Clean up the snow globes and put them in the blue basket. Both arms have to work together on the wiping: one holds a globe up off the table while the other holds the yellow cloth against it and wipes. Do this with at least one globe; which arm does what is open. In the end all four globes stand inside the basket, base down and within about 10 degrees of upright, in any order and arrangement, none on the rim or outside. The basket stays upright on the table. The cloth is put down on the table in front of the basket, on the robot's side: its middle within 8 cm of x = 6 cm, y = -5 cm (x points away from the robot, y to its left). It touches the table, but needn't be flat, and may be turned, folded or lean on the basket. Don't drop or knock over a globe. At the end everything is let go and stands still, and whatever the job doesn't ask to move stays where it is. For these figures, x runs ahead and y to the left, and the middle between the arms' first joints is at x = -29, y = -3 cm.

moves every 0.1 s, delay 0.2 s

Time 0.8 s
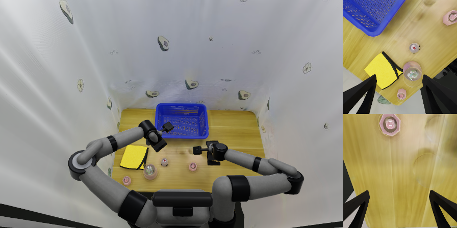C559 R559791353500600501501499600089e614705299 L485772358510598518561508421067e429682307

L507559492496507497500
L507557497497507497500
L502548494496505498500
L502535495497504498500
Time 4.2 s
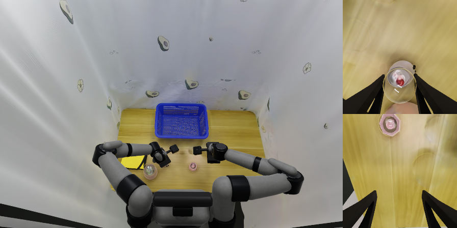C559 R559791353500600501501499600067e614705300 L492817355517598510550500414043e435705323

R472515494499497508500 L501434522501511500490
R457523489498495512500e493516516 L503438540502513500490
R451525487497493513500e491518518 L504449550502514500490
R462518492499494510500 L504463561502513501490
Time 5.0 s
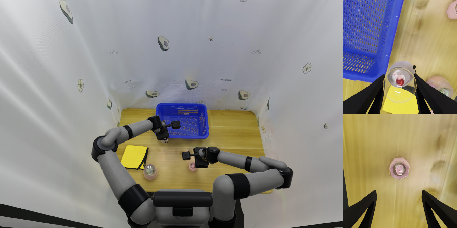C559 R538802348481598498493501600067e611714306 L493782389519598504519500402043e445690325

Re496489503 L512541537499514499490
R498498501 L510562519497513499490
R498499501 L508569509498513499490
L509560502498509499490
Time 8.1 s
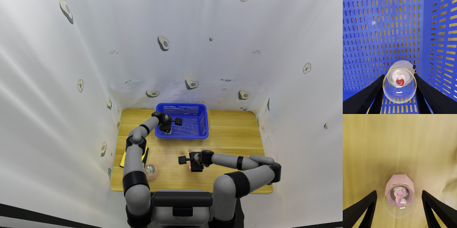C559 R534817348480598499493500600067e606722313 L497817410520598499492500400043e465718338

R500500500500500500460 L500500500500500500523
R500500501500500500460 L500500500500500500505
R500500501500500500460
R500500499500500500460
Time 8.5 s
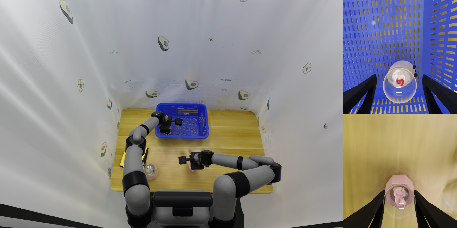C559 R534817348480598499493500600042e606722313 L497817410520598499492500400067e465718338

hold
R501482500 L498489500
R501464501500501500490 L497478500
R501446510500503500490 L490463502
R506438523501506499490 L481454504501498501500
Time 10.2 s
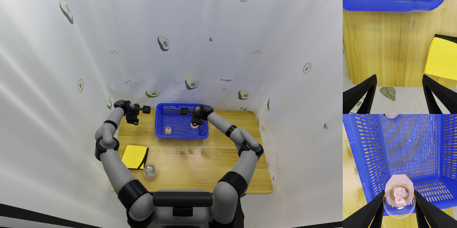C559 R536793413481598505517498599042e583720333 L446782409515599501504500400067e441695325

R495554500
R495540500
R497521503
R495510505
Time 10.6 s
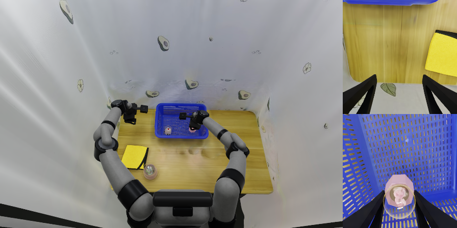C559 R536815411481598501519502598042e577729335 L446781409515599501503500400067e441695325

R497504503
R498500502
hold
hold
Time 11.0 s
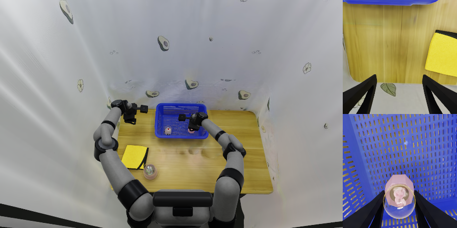C559 R534817413480598503518501598042e575732336 L446781409515599501503500400067e441695325

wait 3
R500499501500501500527
R500499501500501500527
R500499501500500500524
R500500501500500500506
hold
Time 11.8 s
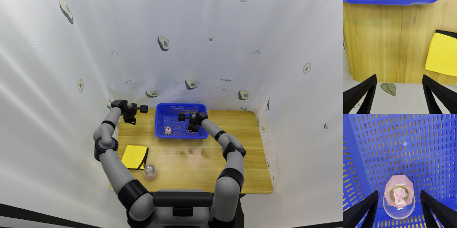C559 R534816413480598503518500598067e575732336 L446781409515599501503500400067e441695325

hold
hold
R500488499
R501477499
R498460497500498501500
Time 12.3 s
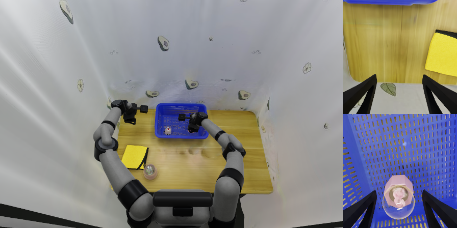C559 R534816413480598503519500598068e576730336 L446781409515599501504500400067e441695325

R500450494500496500500
R488450483499494500500
R477455473499493501500
R465472463499491501500
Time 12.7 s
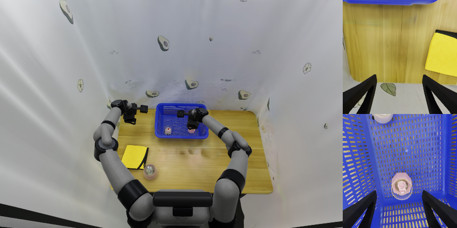C559 R530797410478598503513500599068e580723335 L446781409515599501504500400067e441695325

R459486458499491501500
R457498456499492501500
R457501457499492501500
R455500458499491502500
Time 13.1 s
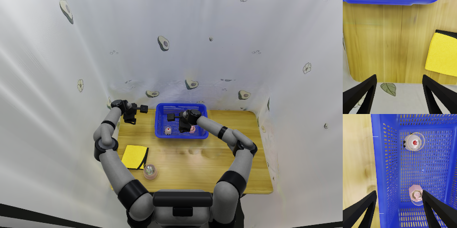C559 R511789393476597500499500600068e581718334 L446781409515599501504500400067e441695325

R449500455499490503500
R450501454499491502500
R451501454498491502500
R450500455498490502500
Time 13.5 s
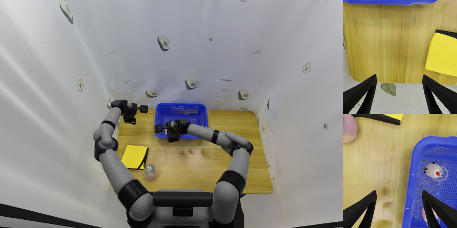C559 R492788376474596496486500599068e575721336 L446781409515599501504500400067e441695325

R450500455499490502500
R449500454499490502500
R449499453499490502500
R450499454499491502500
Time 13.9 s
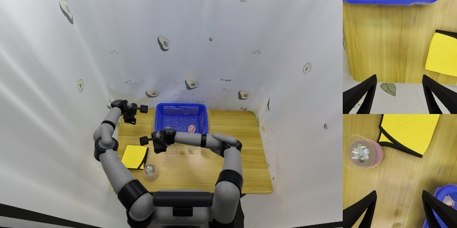C559 R472788358472596492473500596068e563725338 L446781409515599501504500400067e441695325

R450499454499491502500
R452505455499490502500
R451508455499490502500
R457520461499491502500
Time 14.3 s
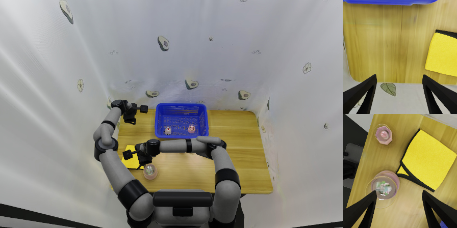C559 R452789340471595486460501592068e548730338 L446781409515599501504500400067e441695325

R461529468500491503500
R475531479500493502500
R487526489500495501500
R494514497
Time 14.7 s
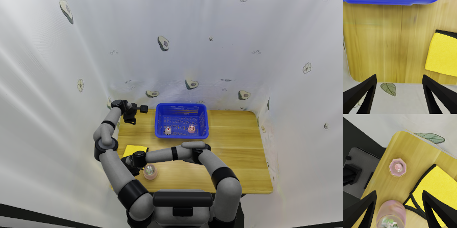C559 R440800328471594482451501587068e537734336 L446781409515599501504500400067e441695325

R497504500
R498500498
R499500498
hold
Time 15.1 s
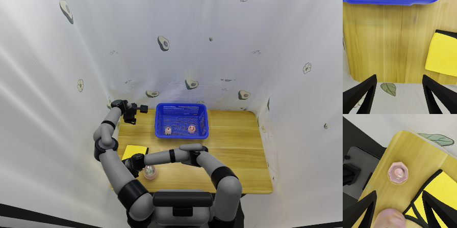C559 R440802329471594482450501587068e535736335 L446781409515599501504500400067e441695325

hold
hold
hold
hold
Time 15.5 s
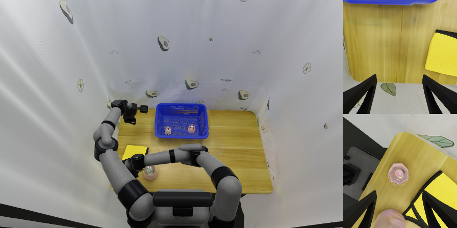C559 R439803329470594483450500586068e534738334 L446781409515599501504500400067e441695325

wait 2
R496512496
R493525493
R491532491
R489529493
R490520494
R493513495
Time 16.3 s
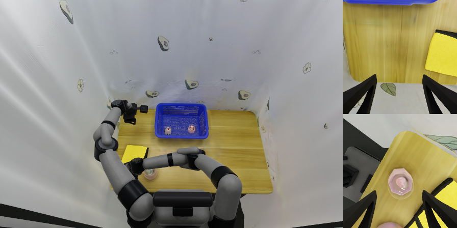C559 R437814326471594483450500586068e532741332 L446781409515599501504500400067e441695325

R495505499
R498501500
hold
hold
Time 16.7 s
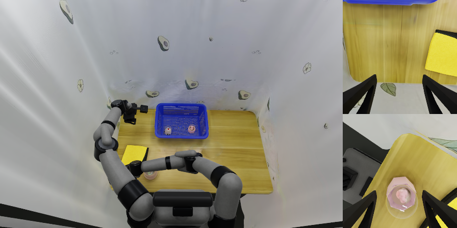C559 R435817325471594482449501586068e530744330 L446781409515599501504500400067e441695325

hold
R499500501500501500460
R499500501500501500460
R500500501500500500460
R502501501500500500460
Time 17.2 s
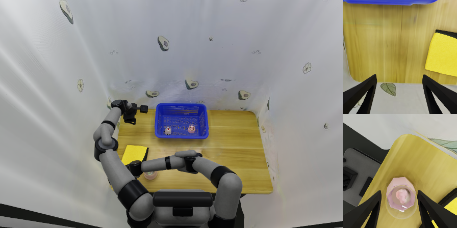C559 R434817325470594482450500586043e530744329 L446781409515599501504500400067e441695325

R501501500500500500460
R500500500500500500460
R500481500
R500463500500501500490
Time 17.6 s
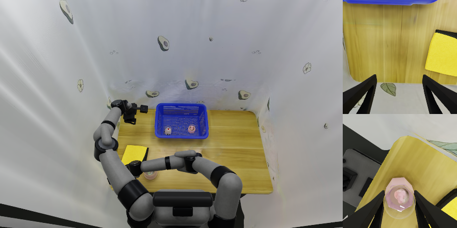C559 R434816325470594483449500586043e530742330 L446781409515599501504500400067e441695325

R502444503500504500490
R503435502499505500490
R514440512499505499490
R526450523500505498490
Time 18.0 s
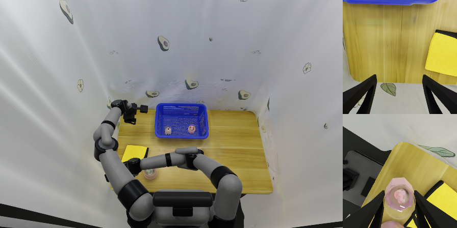C559 R434796325468593484453499588043e532737333 L446781409515599501504500400067e441695325

R541470538500507498490
R549485545500507498490
R554498549499507498490
R553502549499506498490
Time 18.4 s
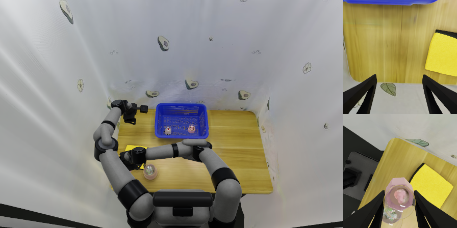C559 R449781340467594487461499592043e545728338 L446781409515599501504500400067e441695325

R551500548499506499490
R550499547499506500490
R550499547499506500490
R551500547499506499490
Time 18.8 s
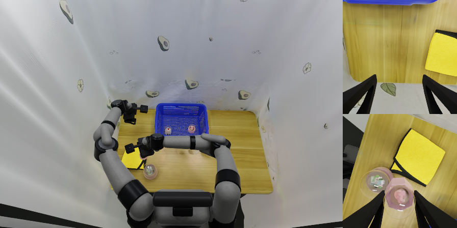C559 R466782358467594489468499595043e561724339 L446781409515599501504500400067e441695325

R550500548500507499490
R551500550500507499490
R551500549500506499490
R551498549500506500490
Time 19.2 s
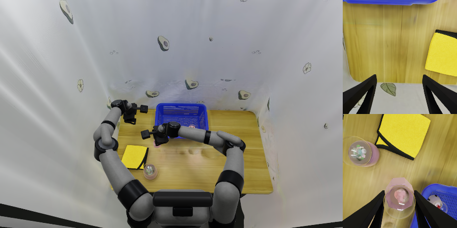C559 R485782376466594491475501597043e574720337 L446781409515599501504500400067e441695325

R550500548500506500490
R550503547500507500490
R544520541499507500490
R538533536499506500490
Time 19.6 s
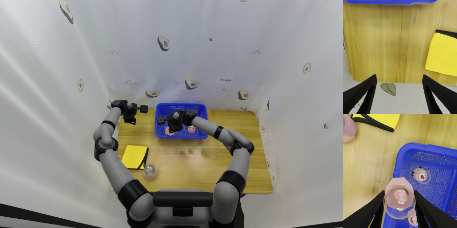C559 R504782397466594495483499599043e580719335 L446781409515599501504500400067e441695325

R524554519498505500490
R507563506498503501490
R494557500
R492548498499501501490
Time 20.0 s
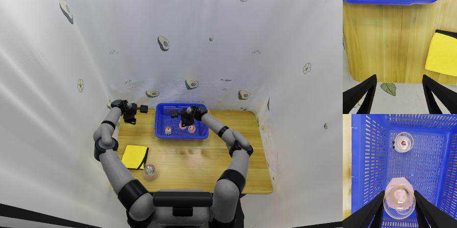C559 R518801408467594498492500600043e578726335 L446781409515599501504500400067e441695325

R495529500
R495514502
R495504503
R496501501
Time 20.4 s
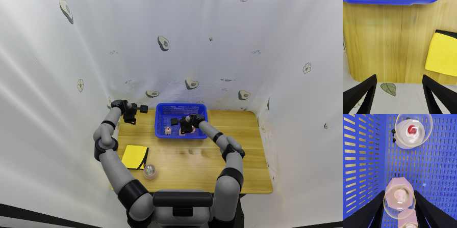C559 R517816408466594497493501600043e574734335 L446781409515599501504500400067e441695325

R498500501
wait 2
R499499501500500501527 L500500500500500500495
R499499500500500501527 L500500500500500500495
R499500500500500500524
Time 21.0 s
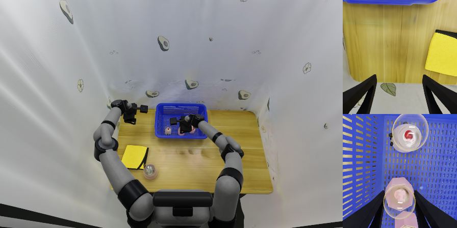C559 R517816408466594497493501600053e573735336 L446781409515599501504500400064e441695325

R500500500500500500505
hold
hold
hold
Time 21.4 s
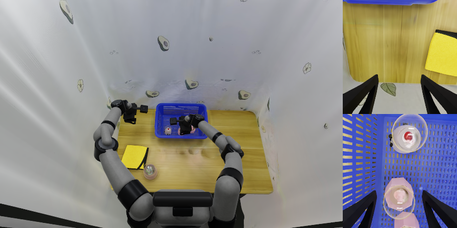C559 R516816408465594497493500600068e575733335 L446782408515599501503500400062e439695324

R504488500 L498511488500501500500
R507477500 L496522475500503499500
R513459501500499502500 L492534461499504498500
R520447501499498502500 L490538456500504497500
R518444492498498503500 L491539456500504497500
R510444483498497505500 L493537457500505497500
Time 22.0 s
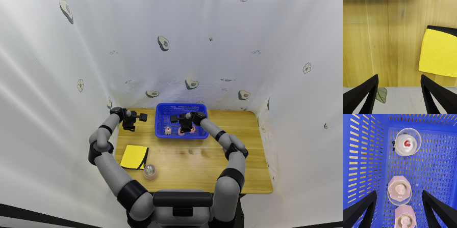C559 R519800407462592496489500599068e581727334 L443795393517599499496500400062e434696319

R494460466498496505500 L496527469500504497500
R484477454498496505500 L497519477500502498500
R472495446498496506500 L499509490
R469508443497496506500 L501503496
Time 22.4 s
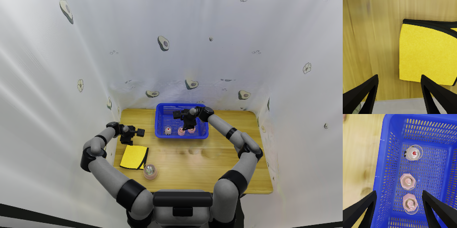C559 R515783396455589493484499599068e590721330 L441805382520598498493499400062e429697316

R468512443497496506500
R467511444497496506500
R466510444497496506500
R465510443497495506500
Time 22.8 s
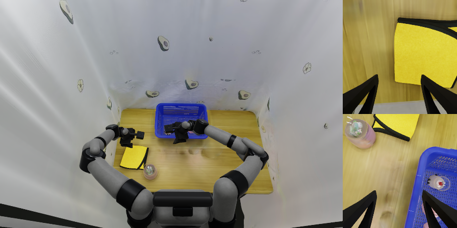C559 R498786371446583487476499597068e594724326 L441806381520598498493499400062e429698315

R466509445497495506500
R466508447497496506500e494526498
R472505458498496505500e493523498
R479505468498497504500
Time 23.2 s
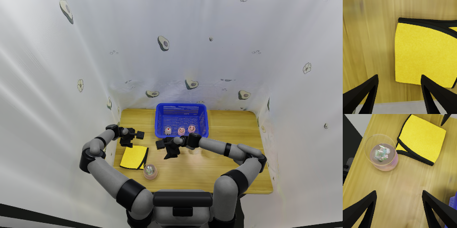C559 R485789349440578481469500595068e593730325 L441806381520598498493499400062e429698315

R491504486
R498502497
hold
hold
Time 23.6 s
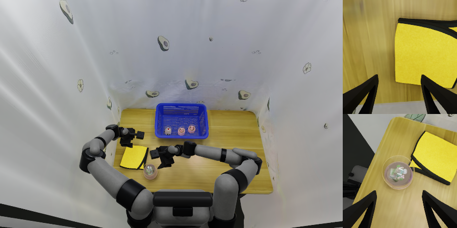C559 R481790344438576479468500595068e592735324 L441806381520598498492499400062e429698315

R491514495501500499522 L504514499
R481527490501500499522 L508528499
R474535484498500500513 L511539497
R472535487 L512540499
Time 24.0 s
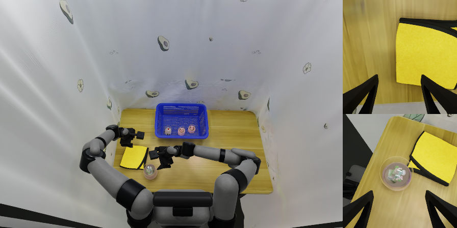C559 R477795342438576480468499595088e589738325 L442810381520598499492500400062e429700316

R478526492 L508529502
R484517492 L505520501
R492508497 L502509502
R497502499 L501503503
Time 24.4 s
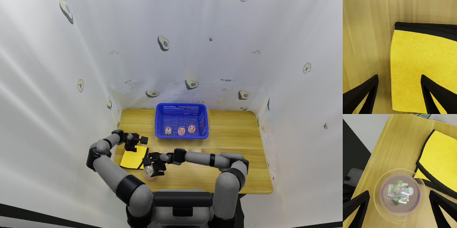C559 R469806338438576479468501595089e581746326 L446822380521598498492499400062e431708320

L501502501
L501502501
L501502501
L501502501
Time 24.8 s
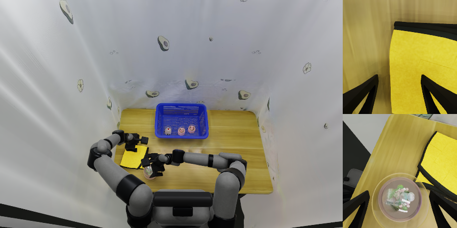C559 R468806338438576479468500595089e580748326 L446823380521598498492500400062e431709321

hold
hold
hold
hold
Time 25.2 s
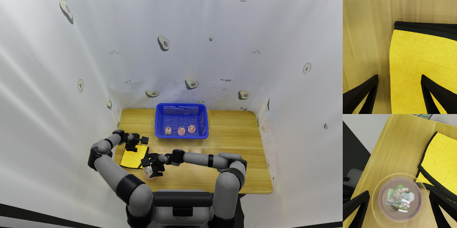C559 R468806338438576479468500595089e580748326 L446823381521598498492500400062e431709321

R500501500500499500460 L500500500500500500460
R500501500500499500460 L500500500500500500460
R500501499500500499460 L499500500500500500460
R500500500500500499460 L499501498499500500473
R500500499500499500460 L498502496499500501489
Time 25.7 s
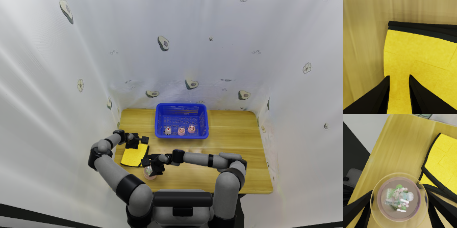C559 R468807338438576479468500595076e580748326 L447823382521598499492501400010e432709321

L498501497499501501492
L498500498499501501492
L500499500500500500492
R507484502500501501490 L510486497
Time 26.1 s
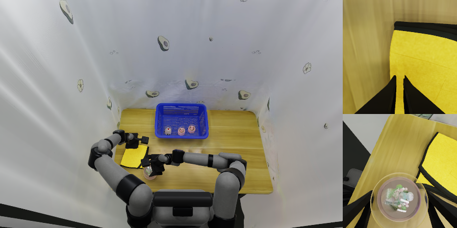C559 R468807338438576479468500595076e581747326 L446823381520598499492500400009e432708321

R514467504499502502490 L520473493500501500492
R533461512499506510490 L533458492504511497492
R549464527500510517490 L535448497509518496492
R565479529498513518490 L535448496511523496492
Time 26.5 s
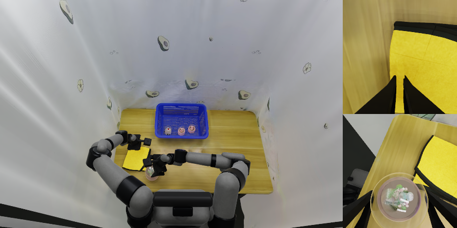C559 R476795340431569480471498596076e592742319 L456814376521598497482501402009e431700318

R571491525497514517490 L536452495512526496492
R567489522497513519490 L538456493512527495492
R565486524497513519490 L539457492511526495492
R563485524498513519490 L541459490511527495492
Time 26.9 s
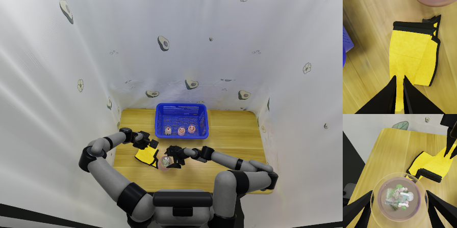C559 R501792350415552491488498599076e609735306 L469798373526596502452515414008e431690313

R563486523498512518490 L543460490512527495492
R548489517498509514490 L544463489511527495492
R533490513500506510490 L546465488511527496492
R512488507501502507490 L549467488511528496492
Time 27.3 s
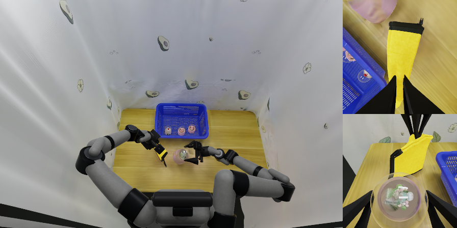C559 R525789358405531505505502600076e617728296 L485784367534594504425530441009e434682310

R502489505502501504490 L554465488511529494492
R498490504502500503490 L557475491511526495492
R498489504502500502490 L560485491509524496492
R498489504502500502490 L557495492505515497492
